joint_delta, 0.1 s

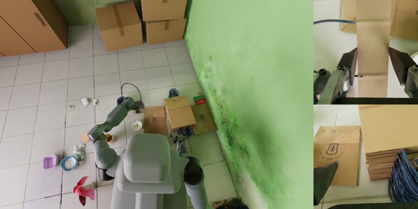R joints -115 72 28 124 12 -14 4, 295 -211 228, 80 11 -59, 14 -99 0, 101. L joints 24 -61 25 -68 15 32 59, 531 130 122, 14 -25 -96, -98 -18 -10, 44. Camera -11 -21 1550, 40 -1 -92, 3 -100 2

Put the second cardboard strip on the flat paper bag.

L502477509497510514500493
